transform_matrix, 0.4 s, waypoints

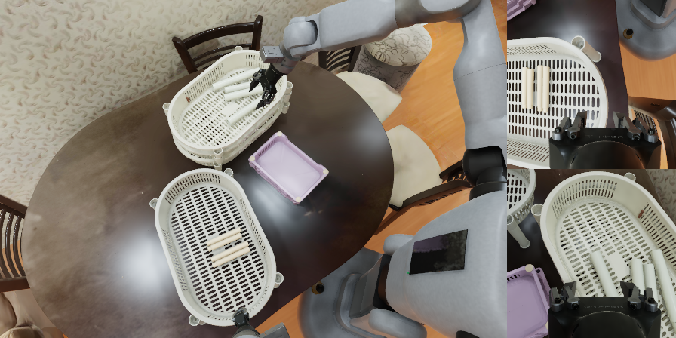R 614 -417 237, 42 16 -89, 63 -76 16, 70. L 383 233 196, 13 -24 -96, -70 67 -26, 43. Camera 368 218 1107, 15 -40 -90, -93 -36 0
right matrix: 0.658 0.626 0.418 0.614 0.626 -0.764 0.160 -0.417 0.419 0.156 -0.894 0.237; gripper: 0.070
left matrix: -0.702 -0.701 0.130 0.383 -0.708 0.665 -0.237 0.233 0.080 -0.258 -0.963 0.196; gripper: 0.043

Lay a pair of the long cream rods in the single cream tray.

right matrix: 0.674 0.600 0.432 0.636 0.610 -0.781 0.132 -0.560 0.416 0.174 -0.892 0.201; gripper: 0.074
left matrix: -0.701 -0.701 0.130 0.383 -0.708 0.665 -0.237 0.233 0.079 -0.258 -0.963 0.196
